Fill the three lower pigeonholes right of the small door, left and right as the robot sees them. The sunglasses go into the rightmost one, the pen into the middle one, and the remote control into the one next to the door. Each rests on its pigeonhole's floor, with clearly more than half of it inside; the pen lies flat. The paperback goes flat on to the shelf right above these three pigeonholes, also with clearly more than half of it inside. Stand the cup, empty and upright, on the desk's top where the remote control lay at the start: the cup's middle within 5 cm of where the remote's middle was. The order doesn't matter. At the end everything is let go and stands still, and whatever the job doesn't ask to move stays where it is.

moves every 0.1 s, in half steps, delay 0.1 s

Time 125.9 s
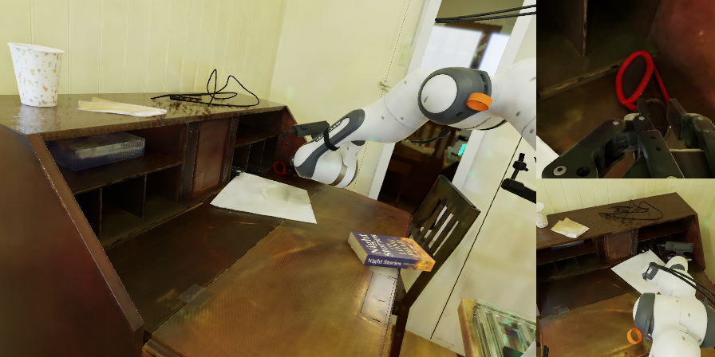C519 R540587552470554578587482546025e597503420

R496504507
R498506506
R499504504
hold
R504498501
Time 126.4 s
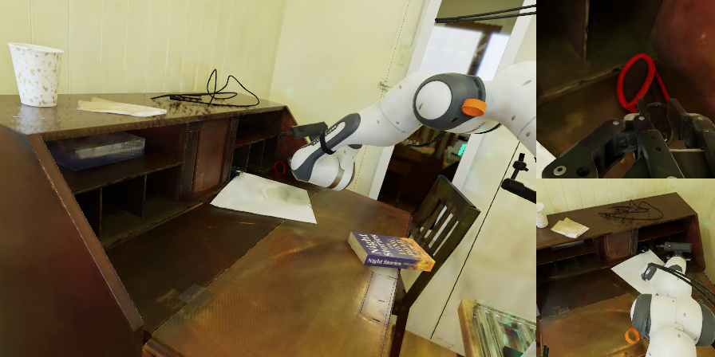C519 R539589553470552580587480545025e595505420

R504496501
R504498499
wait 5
R496508513
R490516530
R483526547
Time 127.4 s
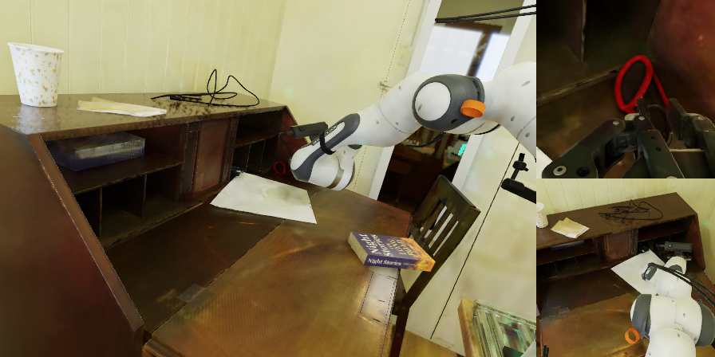C519 R540588554471552580587480544025e595507421

R476534562
R472540562
R466542560
R463542549
R466542541
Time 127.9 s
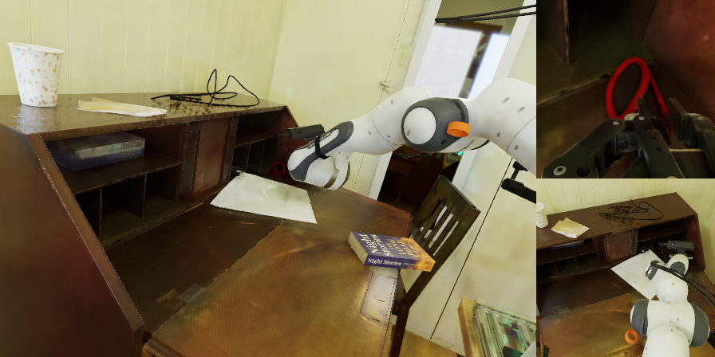C519 R538595564472553580587480544025e593520422

R468538534e486622491
R472536529e491618489
R468528521
R465522516504492499500
R474516510503492499500
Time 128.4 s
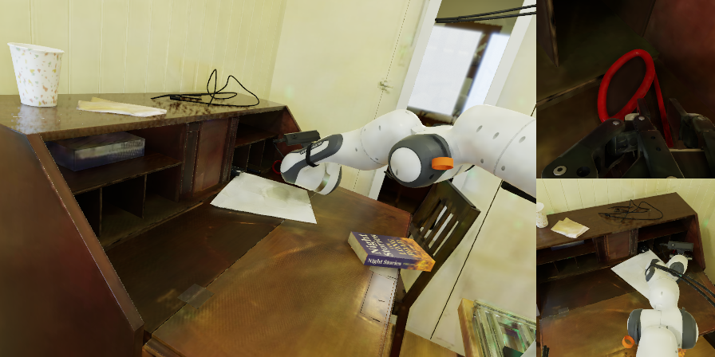C519 R537600567472553580588481543025e592532421

R480512508
R482514503498496499474
R484514499498496499474
R484514497496496501477
R486510498497498501486
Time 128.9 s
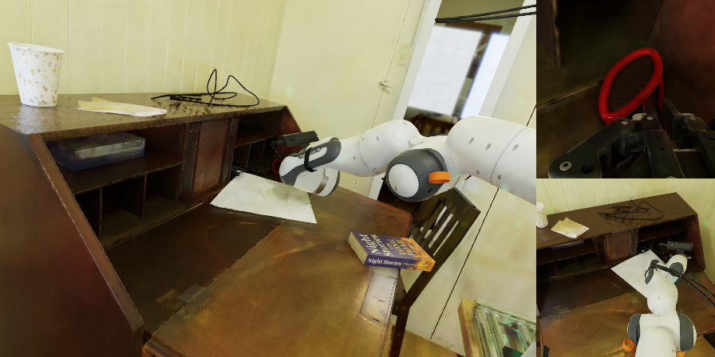C519 R536600568471552581588480544004e593538421

R489506501497498501495
R495500503
R497500501
hold
hold
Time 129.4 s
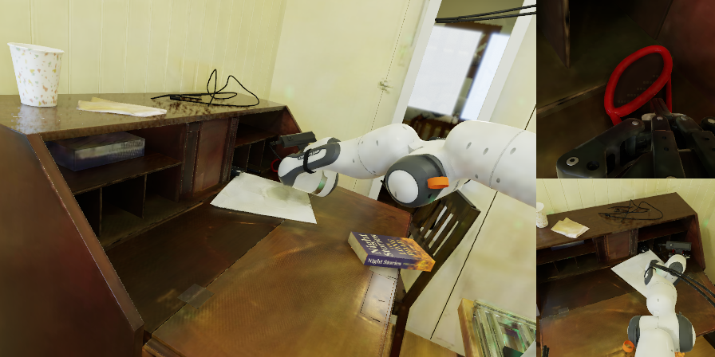C519 R534601568470552580587481545000e593540421

R504500501
R504500501
R504500501
R514496494
R525494487
R533488481
R538482474
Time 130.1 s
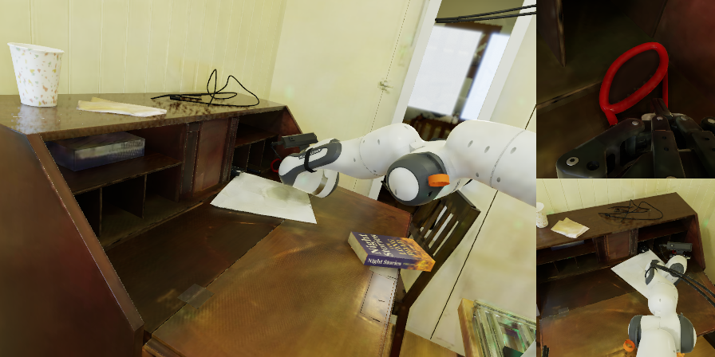C519 R537602569470551580588482544000e594538421

R524466470
R509452467500496494500
R495442465498494493500
R489438463499494491500
R486444464499494491500
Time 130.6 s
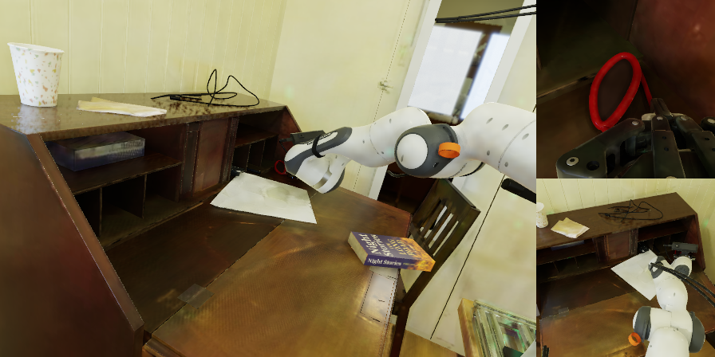C519 R542595569471551581589483543000e596528423

R490450465501494492500
R490468465500494494500
R490482467500494494500
R491490470500494494500
R490492472501494492500
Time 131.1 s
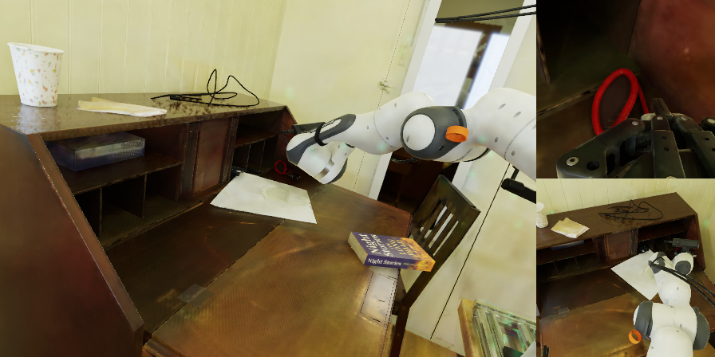C519 R542590567471552580589484543000e596520423

R490492474502494492500
R489490475502494492500
R491496476500496494500
R497508478496496494500
R504522480495498496500
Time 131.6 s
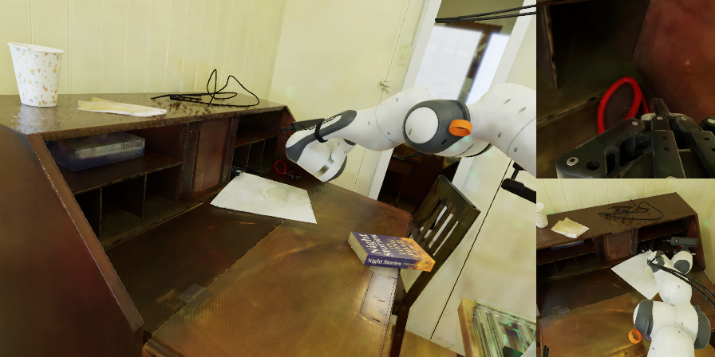C519 R540586566470550581588481544000e596517423

R507528485
R509528492
R507518498
R503506503
R498498506
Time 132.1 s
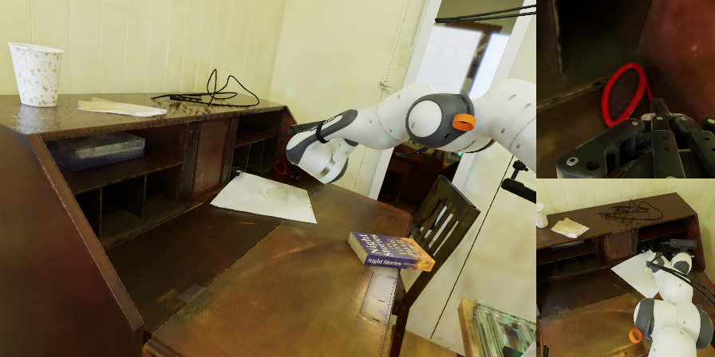C519 R541590563470553580587480545000e596515423

R498496506
R496496505
R496496505
R496496505
R498498506
R498500506
R499502504
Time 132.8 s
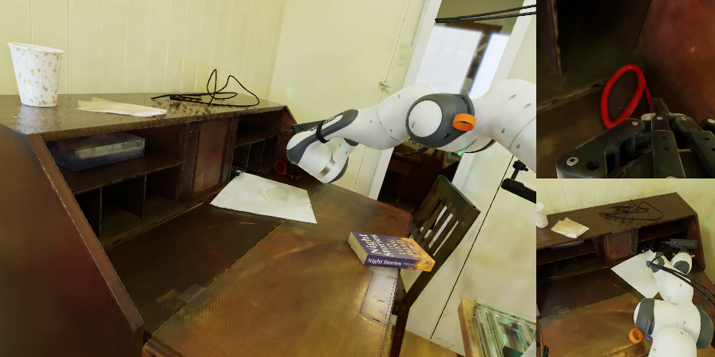C519 R541589564470552580587480545000e596515423

R499504502
R499506502
R499506502
R499504502
hold
hold
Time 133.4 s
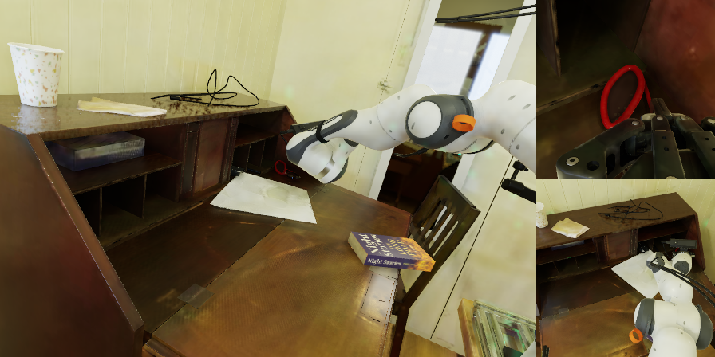C519 R541589564470552580587480545000e596516423

hold
hold
hold
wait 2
R484512505496502499526
R470524514494502498526
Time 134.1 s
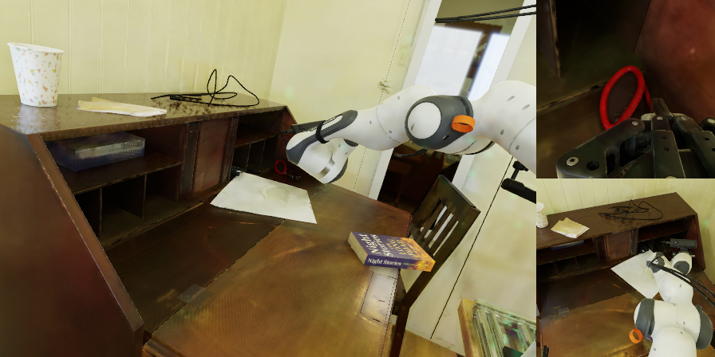C519 R541590565471553579587481545006e595519422

R463532517495502496523
R457534518497502497515
R463536517500502500506
R475536519
R485528520
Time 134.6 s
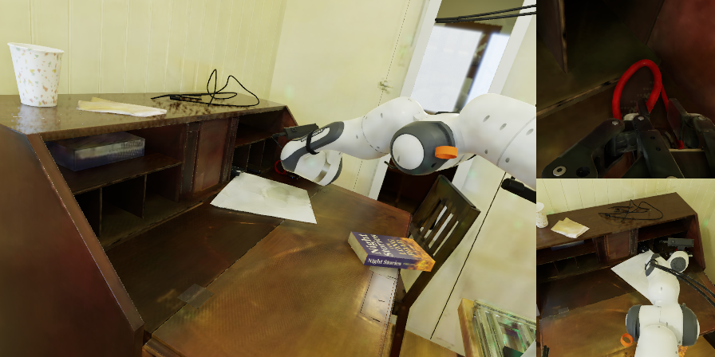C519 R536596566472556578587480545026e591527420

R493522521
R494508517
R494500513
R505494504
R520492498
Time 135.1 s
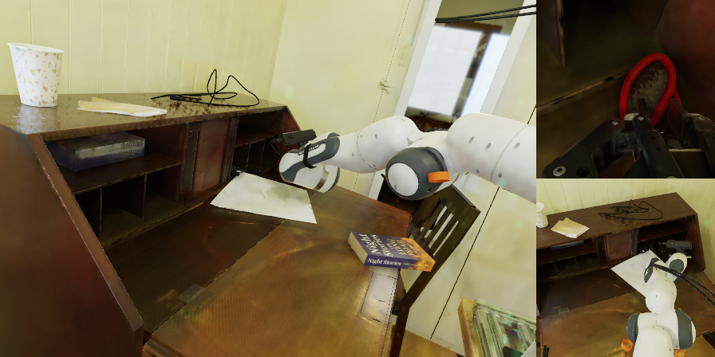C519 R535600568472555578587480545026e592535421

R533490496
R544490493
R552490489
R551490485
R537490483
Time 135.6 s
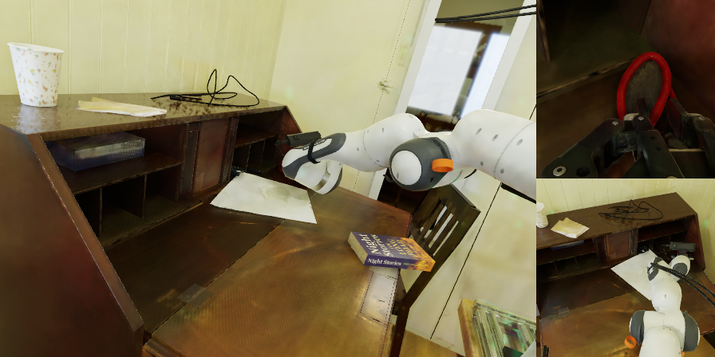C519 R541600569471553579588482544026e594533422

R530490480497500495500
R524490478497498495500
R524492478498498493500
R521494480498498493500e509450505
R523494482498498493500
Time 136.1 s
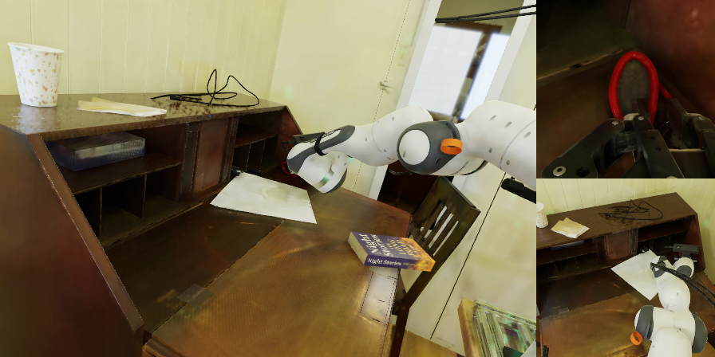C519 R546600568471554579588482544026e598528425

R521492481
R523492482
R521494481
R516494482
R510494482
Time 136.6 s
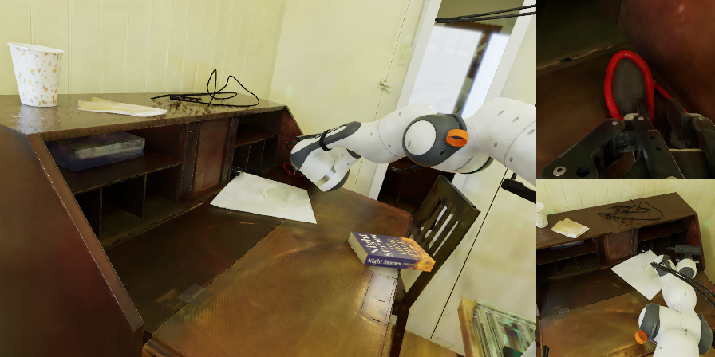C519 R549600568471554579588482544026e600526426

R504494480
R502494482
R502494482
R504498482
R506508483
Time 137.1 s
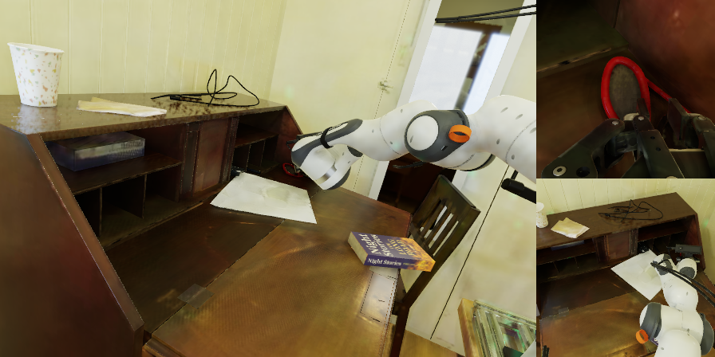C519 R549596568471553580587480544026e600523426

R507518483
R508520488
R504516493
R503510499
hold
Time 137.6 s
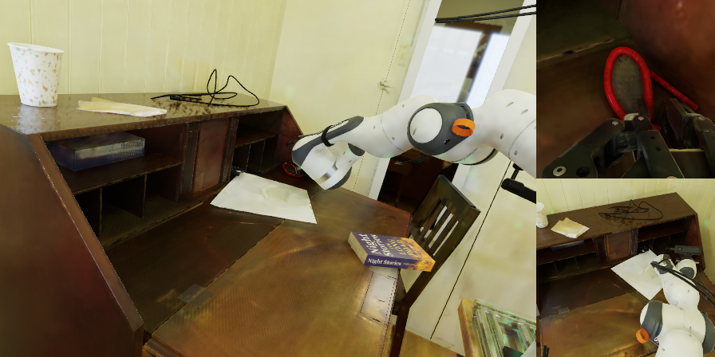C519 R550599565472556578587480545026e600520426

R498498506
R498496506
R498496506
R498496506
R498498506
R498498506
R499500504
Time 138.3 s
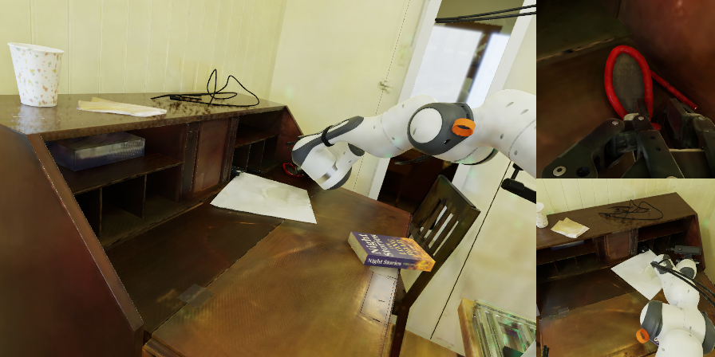C519 R550599566472555579587480545026e600520426

hold
R497504501
R497504501
R497504501
R490504511504498501500
R483504522505496504500
R479510525505496504500
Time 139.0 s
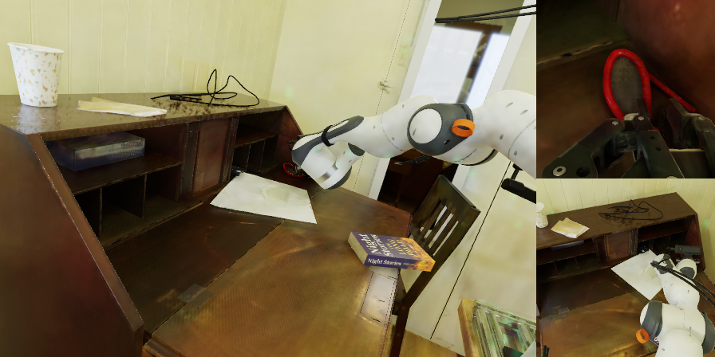C519 R549598567472554579588480544026e600522426

R477516524505494504500
R481518521504494501500
R482520517
R485514514
R486508510
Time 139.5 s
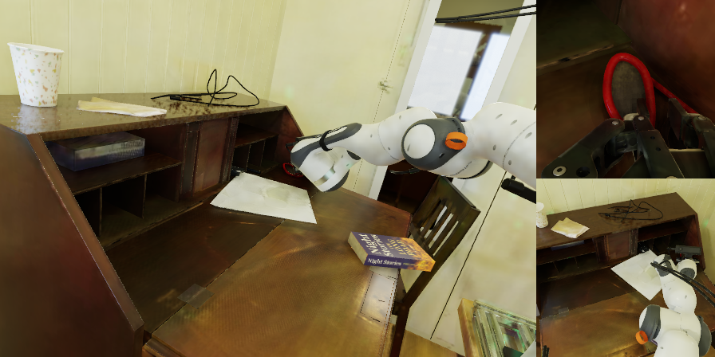C519 R548601570470553580587481545026e600529426

R487504506503498499474
R488500505500498500474
R489500503500498500477
R491502501499500502486
R494502500499500502490
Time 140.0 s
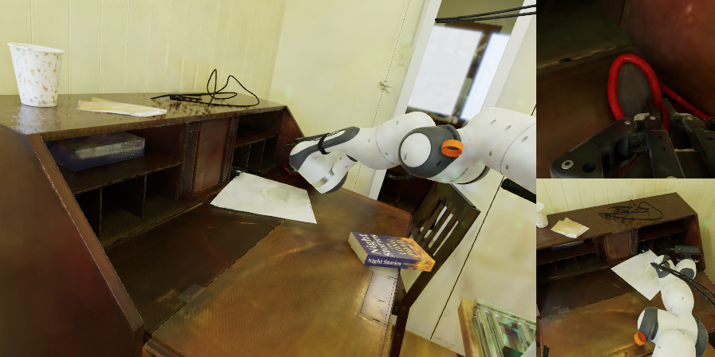C519 R547601570470552580587480546010e599532425

R496502501500500500490
R500502500500500500490
hold
hold
hold
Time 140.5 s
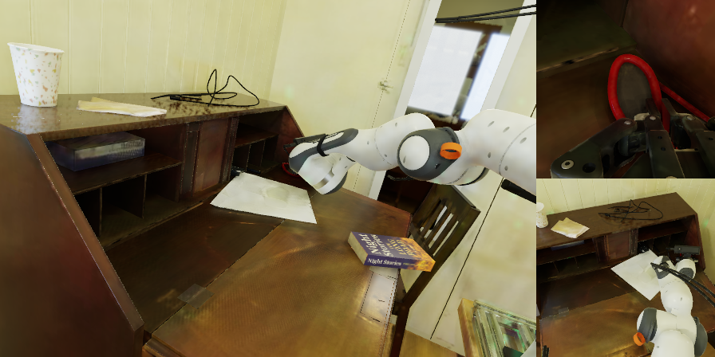C519 R546601570469552580587480546010e599533425

hold
R503486499
R503470499
R499454497
R494440494
R482442486498502499490
R472450476
R471466472494504498490
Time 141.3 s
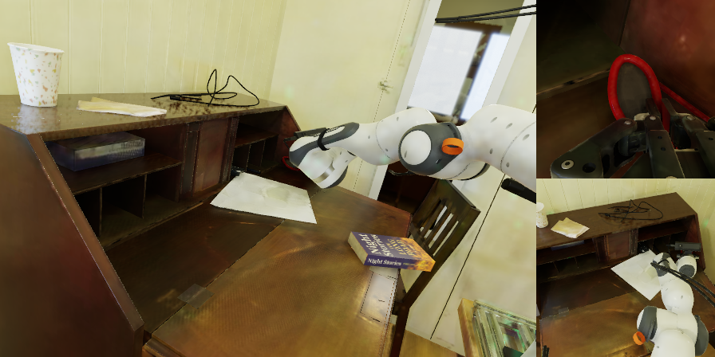C519 R544593571469550581587480546010e598530424

R478480470494506498490
R489488475494506498490
R500492481494506498490
R511494487494506500490
R516494490494504500490
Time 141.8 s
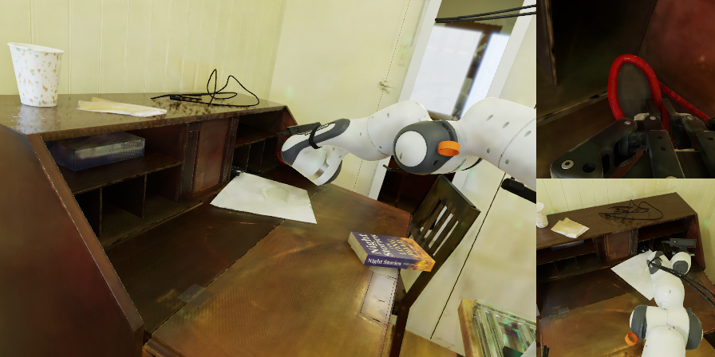C519 R538591569470550581587479545010e593527422

R516494490494504500490
R516492490494504500490
R515492492494504500490
R511496491494502498490
R508504488
